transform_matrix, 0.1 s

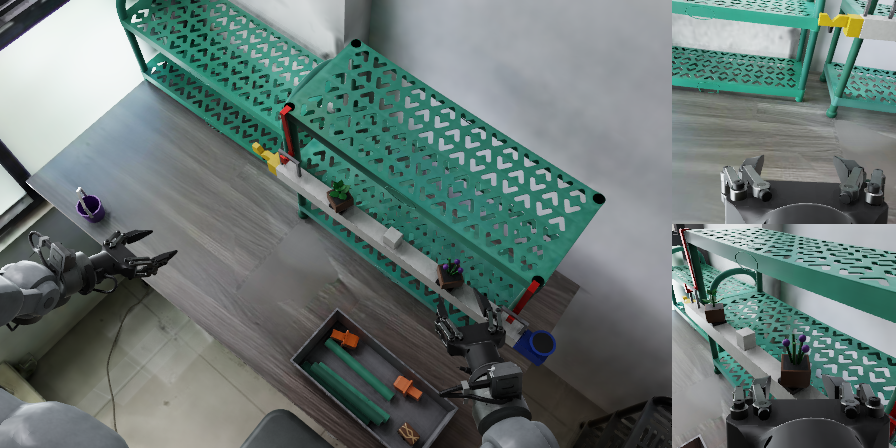R 550 7 329, 62 63 -46, 74 -67 7, 61. L 337 557 164, 83 -10 -55, -3 -99 14, 79. Camera 155 -40 1320, 34 27 -90, 62 -79 0
right matrix: 0.269 0.737 0.620 0.550 0.381 -0.673 0.634 0.007 0.885 0.066 -0.461 0.329; gripper: 0.061
left matrix: 0.554 -0.032 0.832 0.337 0.099 -0.990 -0.104 0.557 0.826 0.140 -0.546 0.164; gripper: 0.079

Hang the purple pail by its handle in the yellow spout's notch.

right matrix: 0.267 0.737 0.621 0.550 0.381 -0.672 0.635 0.007 0.885 0.066 -0.460 0.329
left matrix: 0.569 -0.001 0.822 0.318 0.111 -0.991 -0.079 0.579 0.815 0.136 -0.564 0.155; gripper: 0.080
